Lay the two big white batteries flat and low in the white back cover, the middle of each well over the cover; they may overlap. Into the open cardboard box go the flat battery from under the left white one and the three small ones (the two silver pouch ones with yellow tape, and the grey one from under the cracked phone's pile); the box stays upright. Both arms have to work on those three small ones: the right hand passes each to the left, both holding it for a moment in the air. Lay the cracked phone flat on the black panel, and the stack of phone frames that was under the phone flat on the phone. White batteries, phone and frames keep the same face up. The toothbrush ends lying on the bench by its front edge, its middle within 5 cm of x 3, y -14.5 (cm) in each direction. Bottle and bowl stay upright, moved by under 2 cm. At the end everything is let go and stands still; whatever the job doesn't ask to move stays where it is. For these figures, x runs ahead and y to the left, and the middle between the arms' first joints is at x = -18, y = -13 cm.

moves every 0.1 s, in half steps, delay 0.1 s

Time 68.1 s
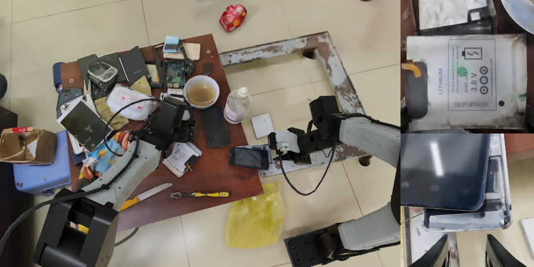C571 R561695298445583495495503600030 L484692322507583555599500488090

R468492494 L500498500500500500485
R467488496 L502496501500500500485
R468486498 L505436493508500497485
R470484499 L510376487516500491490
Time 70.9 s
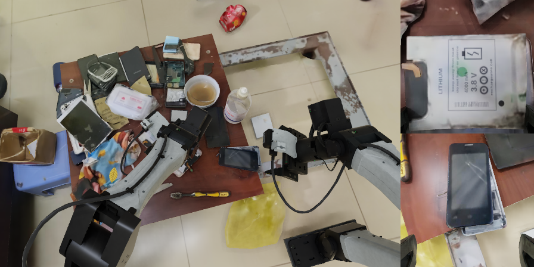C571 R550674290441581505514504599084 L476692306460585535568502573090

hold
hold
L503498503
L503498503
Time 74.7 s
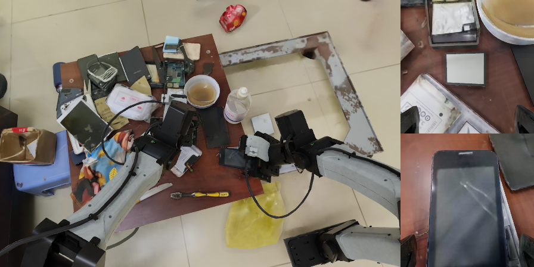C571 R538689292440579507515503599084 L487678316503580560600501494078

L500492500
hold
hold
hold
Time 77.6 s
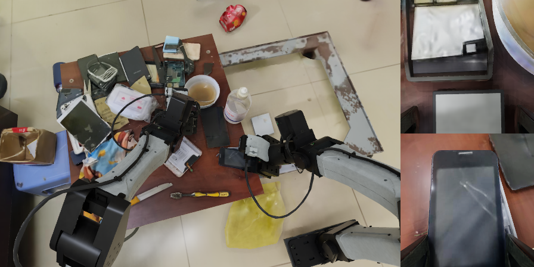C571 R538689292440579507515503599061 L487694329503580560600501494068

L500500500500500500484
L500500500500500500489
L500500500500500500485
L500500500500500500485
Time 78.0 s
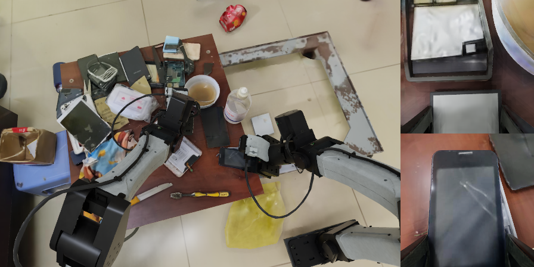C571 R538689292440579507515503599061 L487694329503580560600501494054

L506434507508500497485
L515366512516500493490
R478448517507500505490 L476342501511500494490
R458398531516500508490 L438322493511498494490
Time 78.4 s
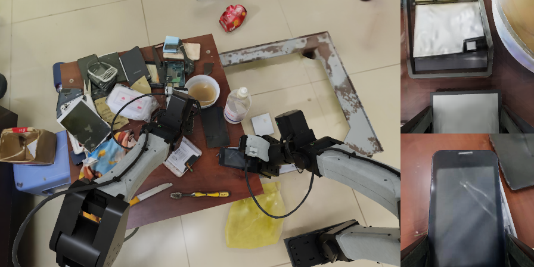C571 R538689292440579507515503599061 L487693328502581558600502494054

R424386550518520509490 L391356481501498496490
R405396561515544510490 L364408470492498499490
R420454554499574504490 L355456453481500503490
R446496554486598497490 L359484438475504503490
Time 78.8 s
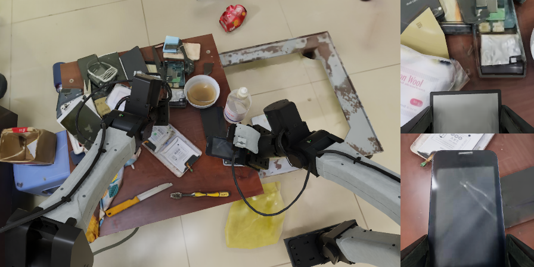C571 R526675296438577515522498597061 L467673327500583556600501498054

R465518561483614493490 L367486434473506502490
R470528570484622492490 L369476435476508501490
R472526575491626490490 L369462444482508502490
R474520576497626490490 L370448453487508501490
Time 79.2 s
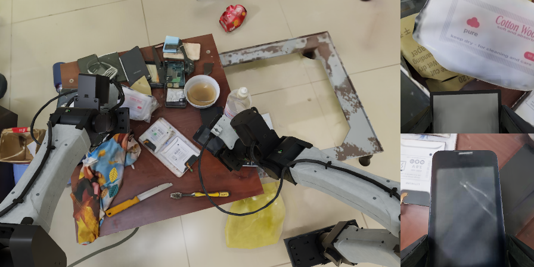C571 R517679301456584533564504577061 L441676316497593537600503501054

R492526579503602493490 L369438461491510501490
R509532581509580499490 L367434471496510500490
R519536566511552500490 L368444469493510502490
R515534549511530500490 L367462467490510503490
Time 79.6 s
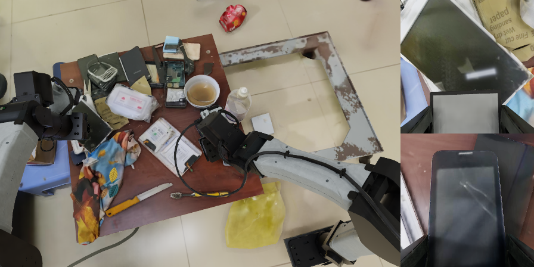C571 R515686308479587544591501542061 L416670309496596526600503502054

R509526538513518501490 L371482468486510503490
R508524529510512497490 L372496464482510502490
R512524520507510494490 L381500468485510500490
R516520515505508493490 L389500471488508502490
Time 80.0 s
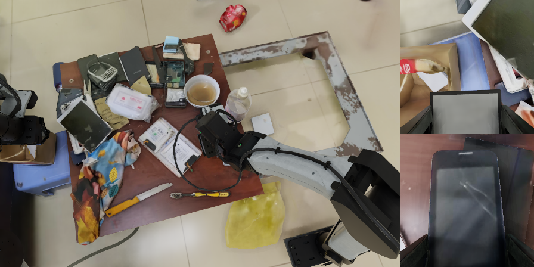C571 R514689312480586547594502535061 L392667302496598517600504502054

R513512516506506496490 L416502478495508502490
R510508517508506497490 L441504485497508501490
R513508516508506497490 L476502490497508501490
R514510514507506494490 L495498496498508499490
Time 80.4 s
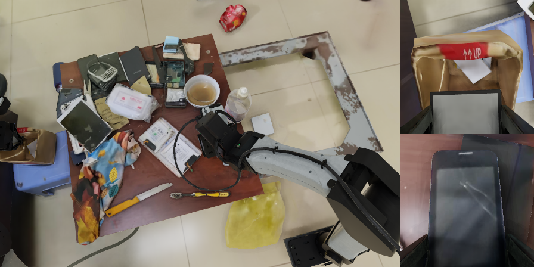C571 R514690312481586548594502534061 L376668299495599514600505501054

R516512508505506493490 L505496498
R513512505502504494490 L507496498
R507508503 L507498498
R504504501 L507498498
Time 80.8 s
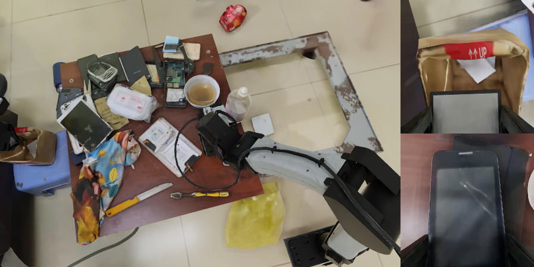C571 R516691314484585550595499532061 L375668299495599514600505499054

L506498500
L506498500
L506500500
L504500500
L504500500
L504500500
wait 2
R501502498498500499518 L506528502493500495490
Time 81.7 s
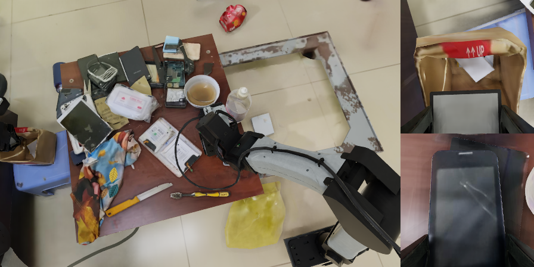C571 R516691314484585551595499532061 L376668299496599514600504498054

R499502497500500500518 L507558503486502492490
R499500497500500500514 L503586508484502492490
R496498499 L501600509488500493490
R489438500506498507500 L500582511494500498490
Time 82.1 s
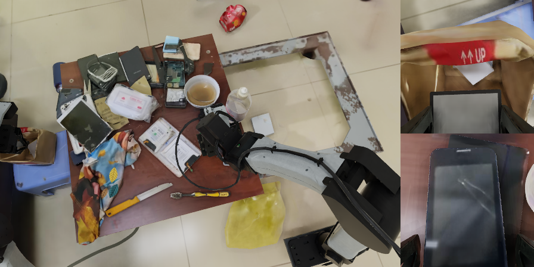C571 R516691314484585550595499532078 L376677298500600507600500498054

R482382502512498513500 L504566506
R497364497513484516500 L508546497
R504354500520472521500 L510532496494500498490
R531402482513448511506 L508522497
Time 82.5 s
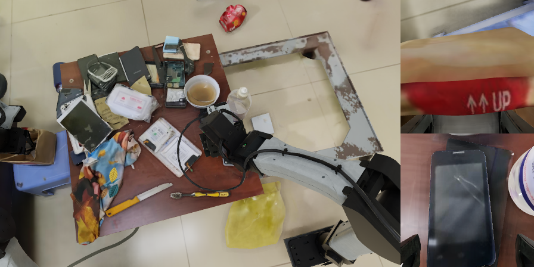C571 R518682312483584551594499533078 L375685300500600507600500498054

R562466462503430499506 L507518498
R571498451497414492500 L507518498
R563496445498402495500 L507518498
R555480442500394500500 L507518498
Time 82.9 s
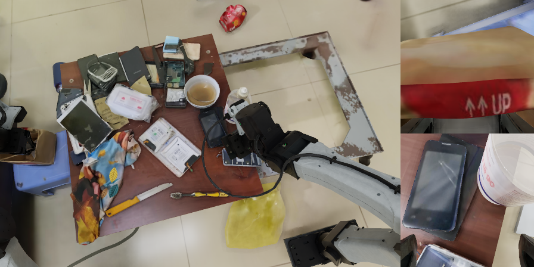C571 R530678310473585546586499551084 L375685300500600507600500498054

R553476437502390505500 L506512496
R547470441504388510500 L501506496
R541462445509388516500
R528458455513392520500
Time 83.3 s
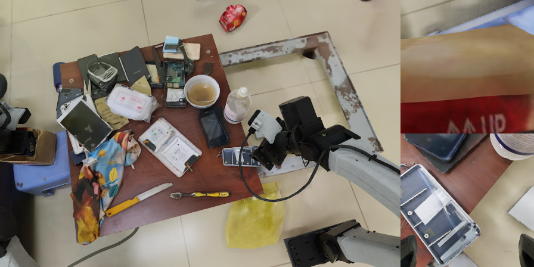C571 R548680300461590519554506584084 L377688299501600505600499497054

R517450474522396526500
R491464496525418525500
R473486504523440522500
R468486505519462518500
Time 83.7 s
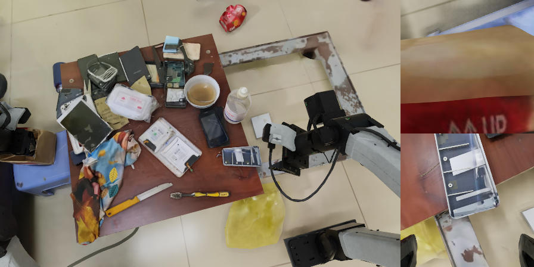C571 R555679294452588500516509598084 L377688299501600505600499497054

R474480507513478516500
R476476506509486514500
R478478506507490514500
R478478506507490514500
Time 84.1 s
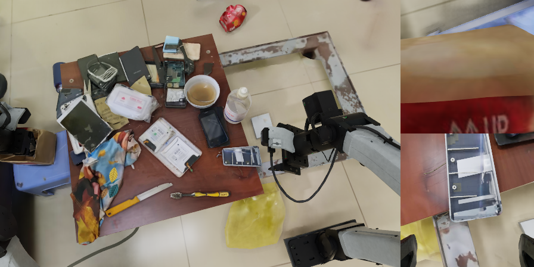C571 R554680294450587499507506600084 L377688299501600505600499498054

R479478505506492513500
R483480506504494510500
R486482507506496507500
R491488505505498504500
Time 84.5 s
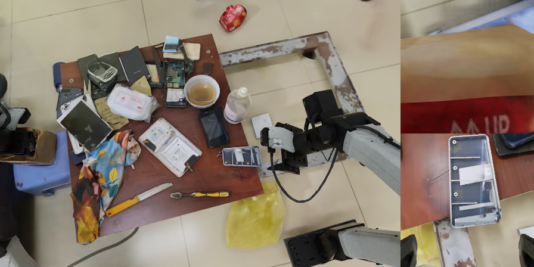C571 R553679294447585498504505600084 L376688299501600505600499498054

R495492502
R499494502
R499496502
R499496502
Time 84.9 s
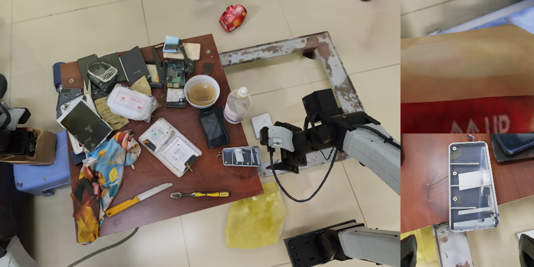C571 R551678294445584499503504600084 L376688299501600505600499498054

R501496503
R501496503
R501496503
hold
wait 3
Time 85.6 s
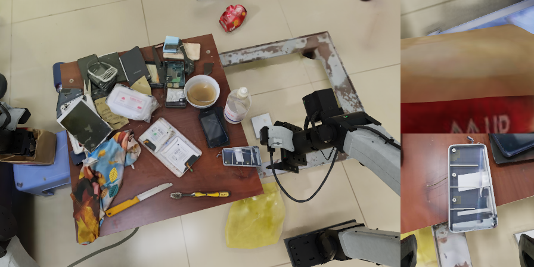C571 R551677294445583499503503600084 L376688299501600505600499498054

R488520504500496500500 L500498500500500500514
R474538507500490500500 L500498500500500500507
R464560499494490498500
R463578490489490496500
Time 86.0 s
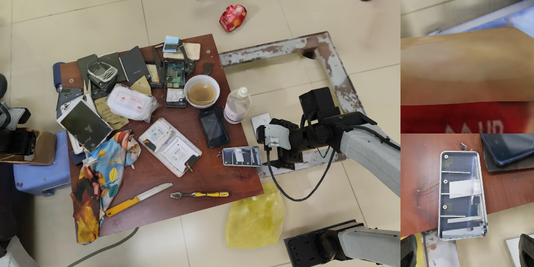C571 R548678297444583502499497600084 L376688299501600505600499498062

R472574484487496495500
R484568476483500493500
R496562473481504493500
R500558472481504493500
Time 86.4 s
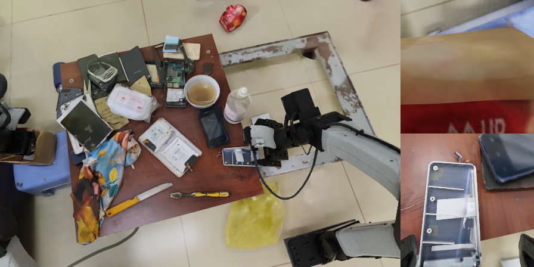C571 R542684299443582501495495600084 L376688299501600505600499498061

R503554471482504491500
R503554471484504492500
R507548471484504492500
R512544470484504492500
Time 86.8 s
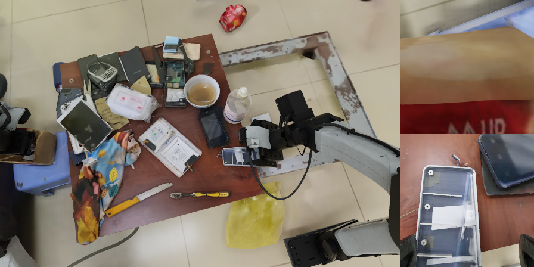C571 R539687300442582501495496600084 L376688299501600505600499498061

R514542471484502492500
R514540471484502492500
R516540472484502492500
R515538474486502492500
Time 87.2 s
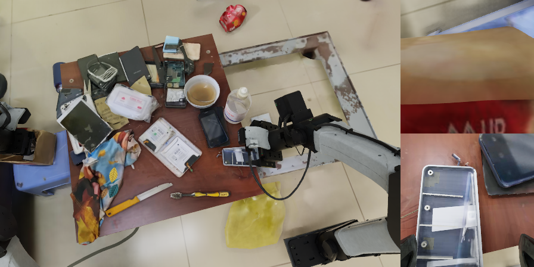C571 R539688299443582500496497600084 L376688299501600505600499498061

R511532477488502493500
R508518486493502495500
R505508493
R501502496
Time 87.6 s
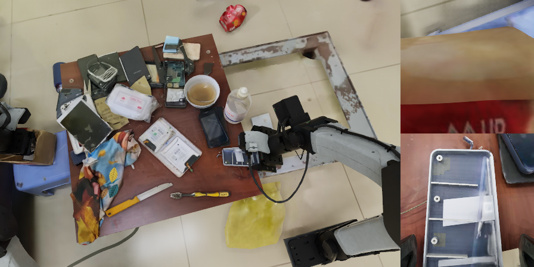C571 R540692296445583496496502600084 L376688299501600505600499498061

hold
hold
hold
R500500500500500500463 L494440510510500506500
R500500500500500500463 L489380517521500513500
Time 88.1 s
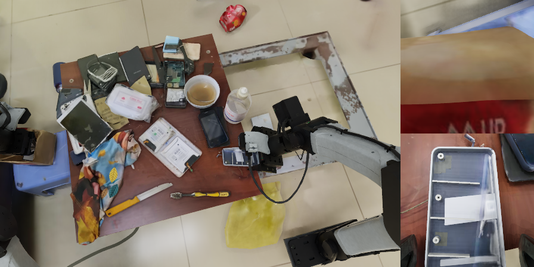C571 R541692296446584496497503600074 L377688299501600505600499498061

R500500500500500500482 L494348509523500513500
R500498500500500500486 L503332499523500513500
R500498500500500500482 L521368478516500508500
R500498500500500500482 L537416465507500503500
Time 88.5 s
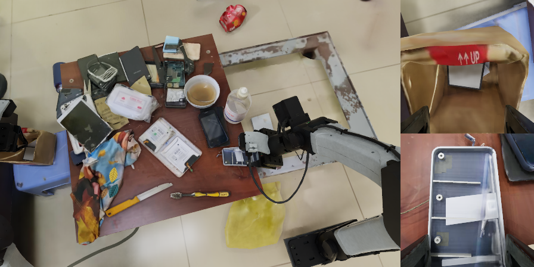C571 R541692296446584496497503600061 L377672299498600509600502498061

R481452516509500504482 L546460456
R460404529517500507490 L549486457493502495500
R430386541518518509490 L536496475
R407380556521536513490 L520494488
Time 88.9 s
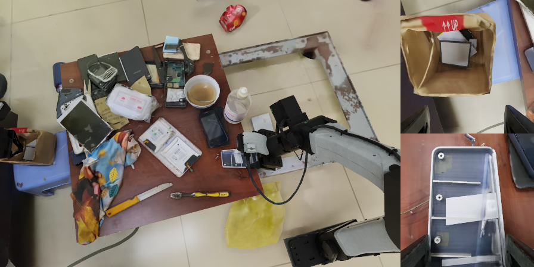C571 R538688295447584495496503600061 L382662292497599511600503498061

R417420547507566509490 L512492492
R440458538495590507490 L511490494
R459480538488608504490 L511492494
R474494533485616500490 L511490494
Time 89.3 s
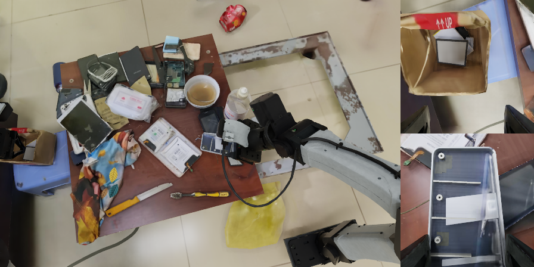C571 R523679301445582515522497598061 L383662292498599510600502498061

R480498535487620499490 L509490495
R481500542494624500490 L507492498
R477496553498622499490 L503498499
R472480566506620502490
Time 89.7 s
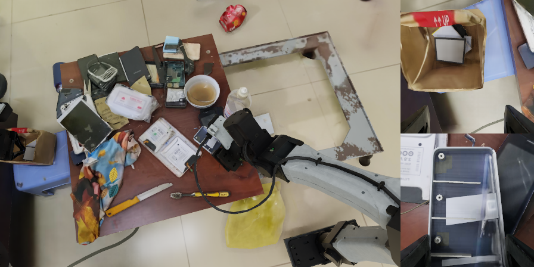C571 R518682300463587532567501574061 L384661291498599511600503497061

R486486574513596505490 L501504498
R503502579516570508490
R514516563512544507490
R509516549511526504490
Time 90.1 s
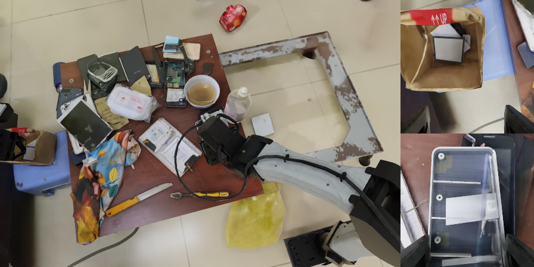C571 R515686306481587545591499541061 L384661291498599510600502497061

R507510537509516504490
R508512529508512501490
R511514522505508498490
R513512516501508496490
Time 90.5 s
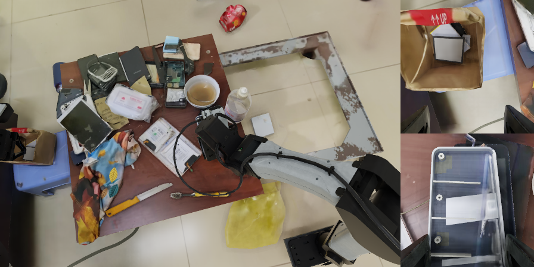C571 R514687310481585549593501536061 L384661291498599510600502497061

R514512514501506496490
R514512514501506496490
R515512512501506496490
R515512512501506496490
R515512512500506496490
R514512508500504496490
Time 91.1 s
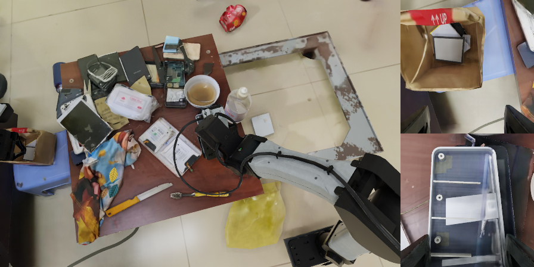C571 R514687311481584550594501535061 L384661291498599510600502497061

R510512506
R511512504
R509510504
R510510502
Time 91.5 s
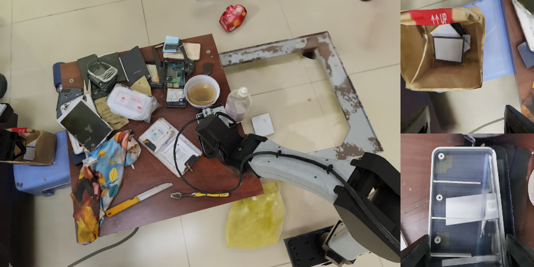C571 R515687312481584551594501534061 L384661291498599510600502497061

R510510502
R510510502
R508510501
R508510501
R508510501
R508510501
R508510501
R506510500
R507510498
R506510500
R507510498
R507510498
R507500498
R507490498
R504490500497500497518
R502488501499500497518
R496486500500500500513
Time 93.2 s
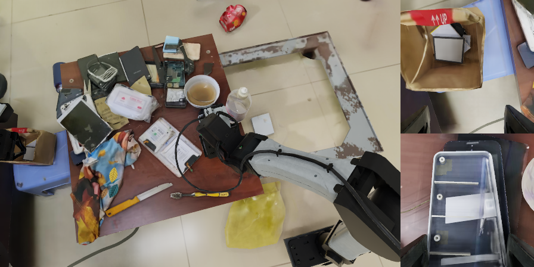C571 R517689311485586549595498532071 L384661291498599510600502497061

R483472504506498507500
R478414502512498513500
R475362497516496519500
R498356473509492516500
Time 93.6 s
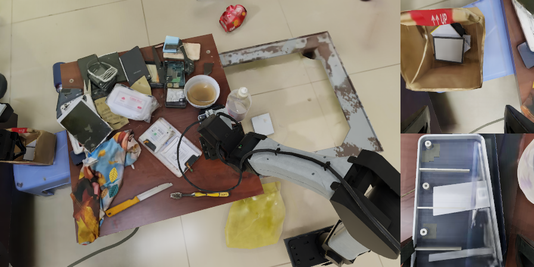C571 R519690311487587547595496532078 L384661291498599510600502497061

R508364454503486514500
R530408424491480505478
R541446402480474501478
R549470393474468496489
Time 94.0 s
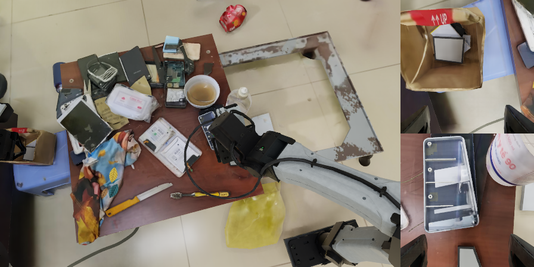C571 R527675302489589543594496534062 L384661291498599510600502497061

R546480394474468496500
R517494429481472503500
R497508460490478509500
R485506477496484509500
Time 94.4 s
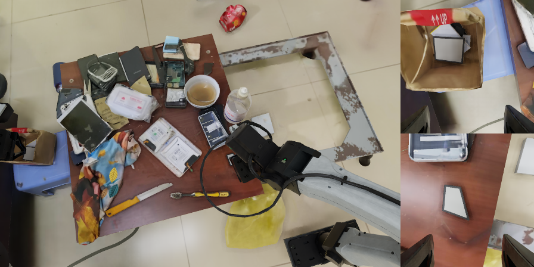C571 R536675289491595529590495543056 L384661291498599510600502497061

R487496484499488508500
R485486490499490508500
R485486490501490509500
R485484490501490509500
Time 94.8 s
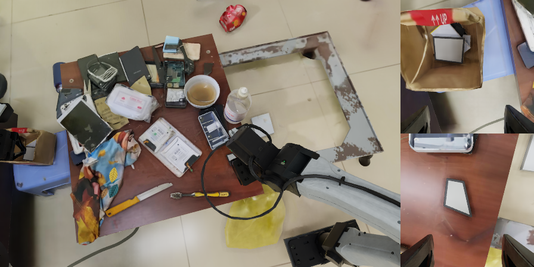C571 R536677288490596528589496545056 L384661291498599510600502497061

R485486490501490509500
R488486491501492509500
R490486494502494507500
R493490495
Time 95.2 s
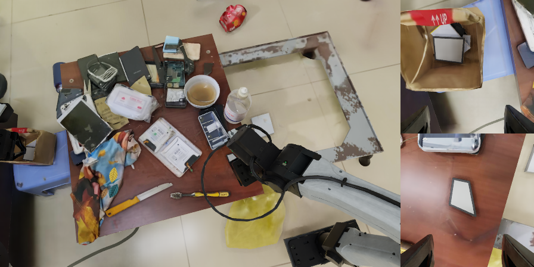C571 R535676287487595527588498548056 L384661291498599510600502497061

R494494498
hold
hold
hold
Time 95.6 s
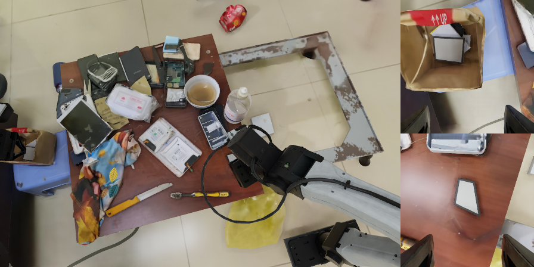C571 R534676287485595527587499549056 L384661291498599510600502497061

hold
R496524509
R492548516500504500500
R493574517498504495500
R500596515493506491500
R506588513491506490500
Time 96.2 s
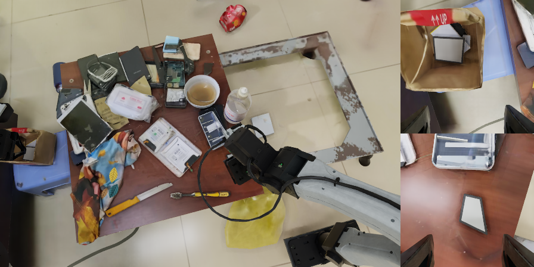C571 R530681290481593530587502549056 L384661291498599510600502497061

R508572512493504491500
R507552509495504491500
R509544510495504491500
R512540509495504491500
